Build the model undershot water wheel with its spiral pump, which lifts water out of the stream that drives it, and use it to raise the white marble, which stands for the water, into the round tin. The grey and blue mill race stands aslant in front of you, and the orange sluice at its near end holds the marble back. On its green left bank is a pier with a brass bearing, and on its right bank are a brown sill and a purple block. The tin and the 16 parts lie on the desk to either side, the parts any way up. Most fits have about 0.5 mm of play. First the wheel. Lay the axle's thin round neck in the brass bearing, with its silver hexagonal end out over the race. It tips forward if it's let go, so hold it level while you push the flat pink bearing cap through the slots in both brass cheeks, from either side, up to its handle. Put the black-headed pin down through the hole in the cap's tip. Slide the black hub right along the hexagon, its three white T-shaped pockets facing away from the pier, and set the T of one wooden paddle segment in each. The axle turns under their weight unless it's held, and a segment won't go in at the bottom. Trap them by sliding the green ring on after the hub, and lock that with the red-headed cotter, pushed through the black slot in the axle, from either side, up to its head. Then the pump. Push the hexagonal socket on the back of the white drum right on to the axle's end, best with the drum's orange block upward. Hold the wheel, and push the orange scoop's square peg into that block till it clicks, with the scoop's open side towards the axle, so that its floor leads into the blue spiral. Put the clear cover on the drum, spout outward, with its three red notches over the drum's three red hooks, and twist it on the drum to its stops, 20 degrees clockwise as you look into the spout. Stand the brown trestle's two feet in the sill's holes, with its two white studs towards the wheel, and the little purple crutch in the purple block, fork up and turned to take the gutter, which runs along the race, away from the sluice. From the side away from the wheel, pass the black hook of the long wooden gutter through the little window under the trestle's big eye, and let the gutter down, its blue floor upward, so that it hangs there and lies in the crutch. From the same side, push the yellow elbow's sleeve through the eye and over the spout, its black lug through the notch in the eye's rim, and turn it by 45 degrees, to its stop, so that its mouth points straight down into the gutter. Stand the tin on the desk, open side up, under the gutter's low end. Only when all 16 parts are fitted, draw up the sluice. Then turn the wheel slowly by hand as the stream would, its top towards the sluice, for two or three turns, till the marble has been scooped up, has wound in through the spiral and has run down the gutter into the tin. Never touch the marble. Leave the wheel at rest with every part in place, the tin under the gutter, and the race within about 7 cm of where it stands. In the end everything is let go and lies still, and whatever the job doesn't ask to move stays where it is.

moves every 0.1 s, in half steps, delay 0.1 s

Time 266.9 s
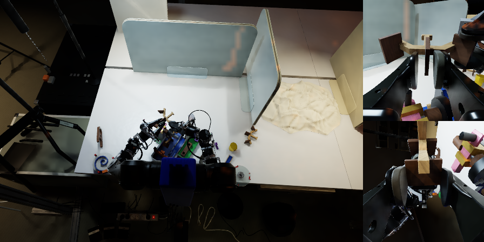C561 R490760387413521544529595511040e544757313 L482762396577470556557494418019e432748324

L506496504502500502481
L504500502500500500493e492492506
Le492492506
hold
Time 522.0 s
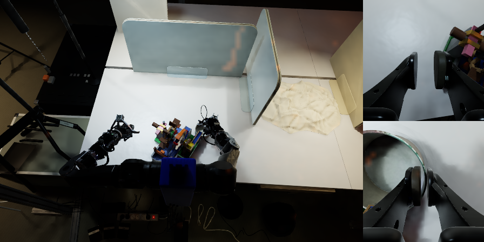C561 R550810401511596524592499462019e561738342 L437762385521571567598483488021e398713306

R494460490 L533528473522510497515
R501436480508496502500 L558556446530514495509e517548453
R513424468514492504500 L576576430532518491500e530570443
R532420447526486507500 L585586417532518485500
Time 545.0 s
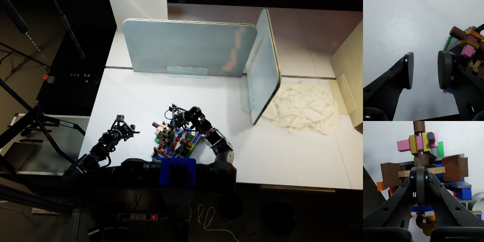C561 R495768396445581519565528570000e552738345 L437762385521571567598483487032e400718305

R557576582457542519500
R529566547467532517500
R511556520474524513500
R490524490490508504500
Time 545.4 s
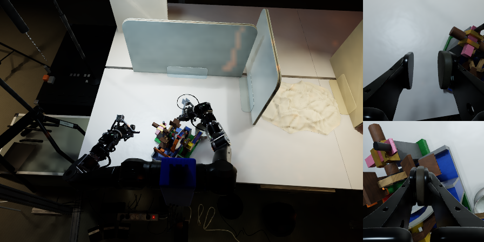C561 R503781407439578515574549545000e550735348 L437762385521571567598483487032e400718305

R477498471504494496500
R473476463516482494500
R481476459518478489500e533512479
R479478453518476487500e531508483
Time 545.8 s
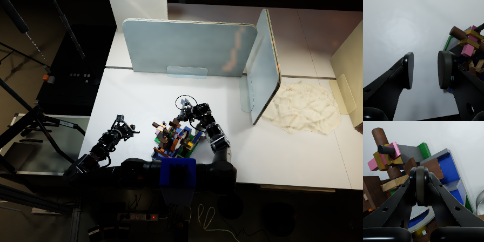C561 R500776405442579520574540553000e551737346 L437762385521571567598483487032e400718305

R476480451518474487500
R472486447518474487500
R472490443516474486500
R470496439515472484500
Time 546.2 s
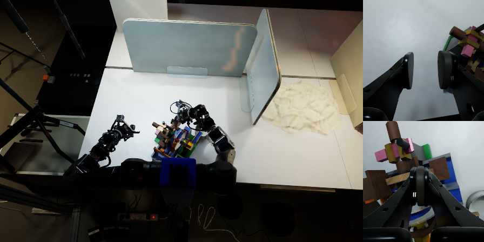C561 R497770400446580526570526567000e555737345 L437762385521571567598483487032e400718305

R470502437513472484500
R470510435513474484500
R472514435513474482500
R476522437513474480500
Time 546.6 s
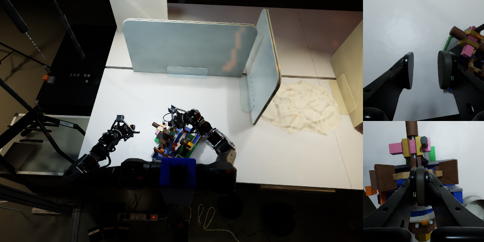C561 R491766392449580531560508580000e556739343 L437762385521571567598483487032e400718305

R478526437511476480500
R478534437511476480500
R478538437511476478500e498504496
R482544439511476476500e496502498
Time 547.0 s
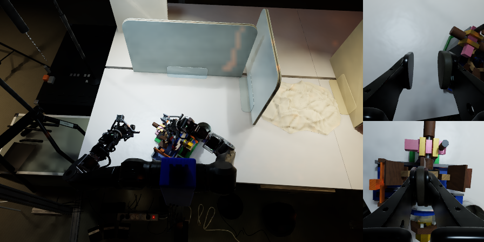C561 R484766382451580535545489589000e554740342 L437762385521571567598483487031e400718305

R488548446513478474500
R495546460515482474500
R495550460513482474500
R497552464515482474500
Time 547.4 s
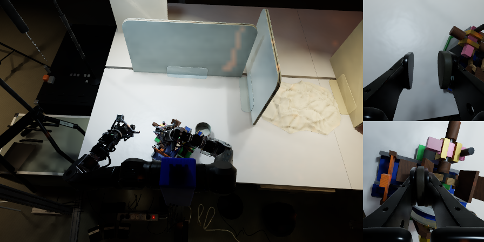C561 R479772374455581538531475592000e552741341 L437762385521571567598483487031e400718305

R499554468515480476500
R491550466513480480500e479530467
R487546466513482482500e473536459
R478526451502490490500
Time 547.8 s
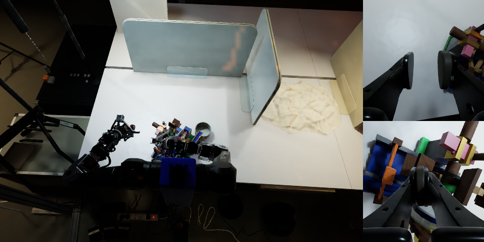C561 R478780369463582545513457589000e549745338 L437762385521571567598483487031e400718305

R472504443496496496500
R479496463
R485498480e485512482
R500502496e494510486
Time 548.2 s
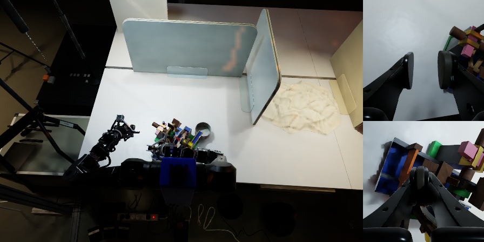C561 R475781363464583543510458590000e545748334 L437762385521571567598483487031e400718305

R500502496
hold
hold
hold
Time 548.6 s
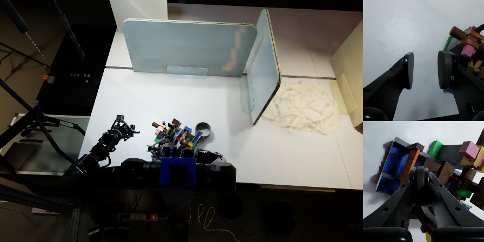C561 R475781362464583542510458590000e544749333 L437762385521571567598483487031e400718305

hold
hold
hold
hold
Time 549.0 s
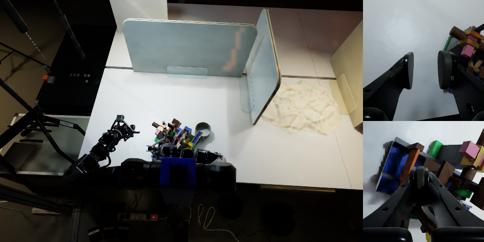C561 R475781362464583542510458590000e544749333 L437762385521571567598483487031e400718305

hold
hold
hold
hold
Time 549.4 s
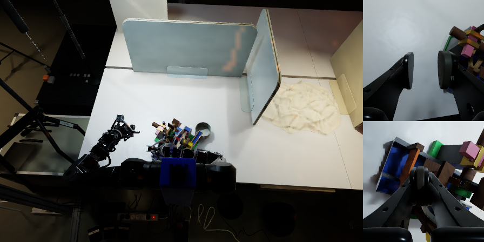C561 R475781362464583542510458590000e544749333 L437762385521571567598483487031e400718305

hold
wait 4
R508478514492510506500
R519456527484518514500
R532430555477530525500
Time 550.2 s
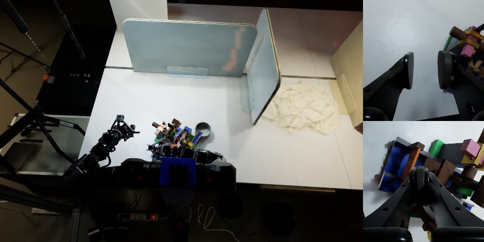C561 R475778362462584538516466593000e545748334 L437762385521571567598483487031e400718305

R544418575473538529500
R557424596471544529500
R563438602469544529500e552448552
R571468612469544525500e556446550
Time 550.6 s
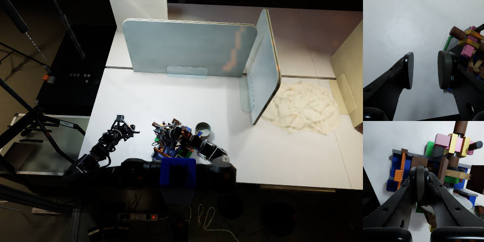C561 R482765375452584527543496590000e549744339 L437762385521571567598483487031e400718305

R580486622469544521500
R580510618465546521500
R573528608463544523500
R567554594459542521500
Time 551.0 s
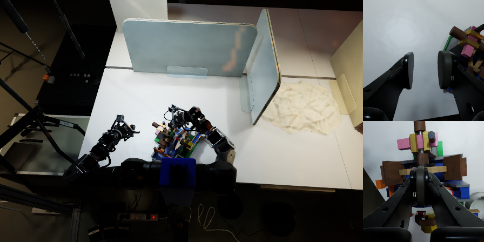C561 R495766395445581520564525572000e554737345 L437762385521571567598483487031e400718305

R559568586459542521500e477466539
R536574561463538519500e465468537
R523574541466534515500
R498548500480516507500
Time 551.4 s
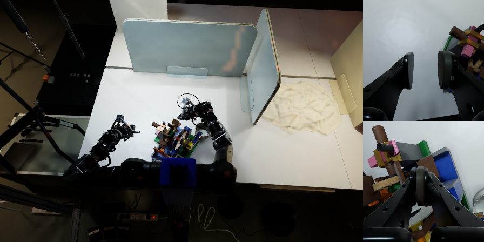C561 R503779407439578514573548548000e551734349 L437762385521571567598483487031e400718305

R477518473496504500500
R471482471512490496500
R485474470518484491500
R497470474522482487500
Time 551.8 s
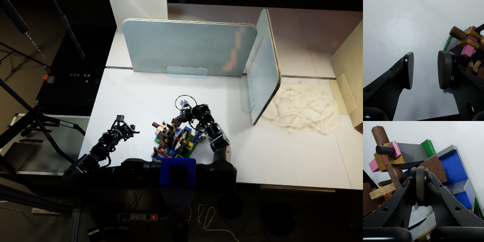C561 R499780404439578515574548547000e549735348 L437762385521571567598483487031e400718305

R493468472522480487500
R487472468522480487500
R485474468522480487500
R483478465522480487500
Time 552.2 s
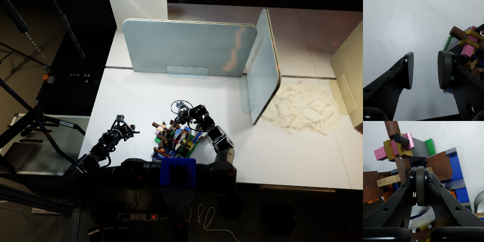C561 R497773399444580520570533563000e554737345 L437762385521571567598483487031e400718305

R481480463522480487500
R479486459520478487500
R479488457520478485500
R479494457520478485500
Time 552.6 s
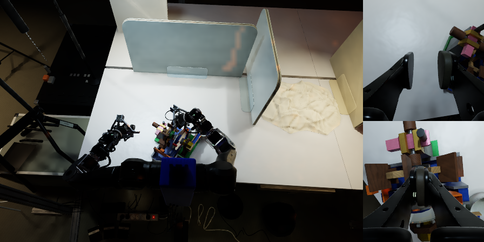C561 R492769392449582526561514578000e556738343 L437762385521571567598483487031e400718305

R477498457520478485500
R475506455520478485500
R475508453518478485500e502498502
R474514451518478485500e500498502
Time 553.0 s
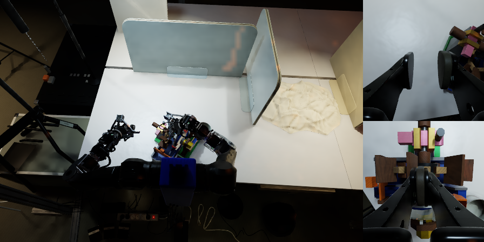C561 R488769385453583531552498585000e556739342 L437762385521571567598483487031e400718305

R477516455517476483500
R477518461517478483500
R475524461517478483500
R473528459515478484500
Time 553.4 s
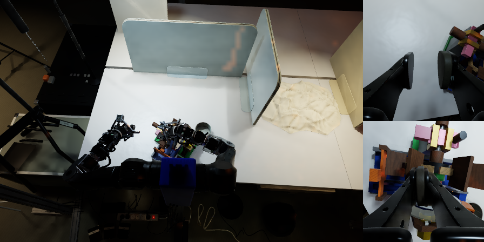C561 R484772378459583537537478590000e555740342 L437762385521571567598483487031e400718305

R475534457515478484500
R477538459515478484500
R479542461513478484500e475530471
R479540463512478484500e473534463
